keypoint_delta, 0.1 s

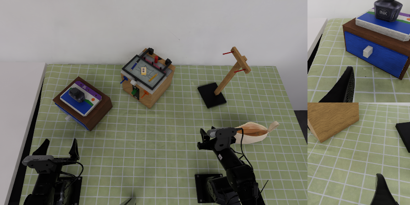R 269 687 217, -17 58 80, 98 2 19, 40. L -299 703 165, -1 21 98, 100 -6 2, 100. Camera 851, 7 90 44, 100 -7 0

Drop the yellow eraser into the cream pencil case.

R455456562495521475484530475
